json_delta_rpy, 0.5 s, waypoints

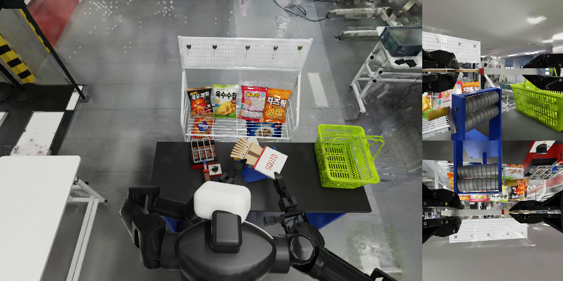R 347 -243 285, 96 26 -1, 1 1 100, 12. L 413 -106 284, 77 -64 1, 1 -1 -100, 5. Camera -124 31 1322, 53 2 -85, 3 -100 -1

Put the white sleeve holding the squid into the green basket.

{"right": {"position": {"x": 5.6, "y": 12.1, "z": 1.6}, "rotation": {"roll": 0.2, "pitch": -0.1, "yaw": 0.2}, "grip": 0.00}, "left": {"position": {"x": -6.2, "y": -12.1, "z": 0.3}, "rotation": {"roll": 0.0, "pitch": 0.1, "yaw": -0.4}, "grip": 0.00}}
